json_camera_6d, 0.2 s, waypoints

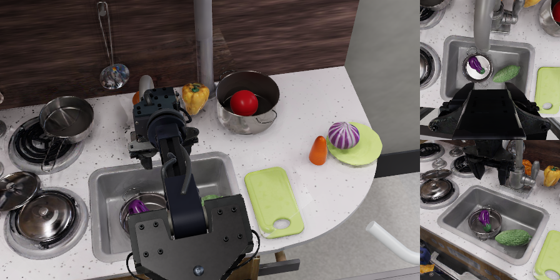R -66 24 899, -4 44 90, 96 -23 16, 41. Camera 920, 0 -63 -78
{"arm": {"position": [-0.066, 0.024, 0.899], "rotation": [-0.279, -0.868, 0.410, 0.959, -0.233, 0.160], "gripper": 0.041}}

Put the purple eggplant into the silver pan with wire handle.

{"arm": {"position": [-0.082, 0.047, 0.919], "rotation": [-0.395, -0.837, 0.378, 0.915, -0.320, 0.246], "gripper": 0.041}}
